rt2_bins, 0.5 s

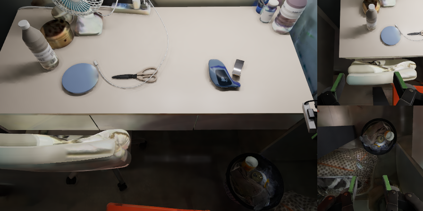R 296 -468 794, -16 2 -99, 98 -12 -16, 51. L 353 452 1144, 50 2 -86, 1 -100 -1, 90. Camera 92 2 1445, 46 2 -89, 1 -100 -1

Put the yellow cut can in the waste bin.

0 173 154 129 126 122 57 110 128 128 128 128 128 128 2
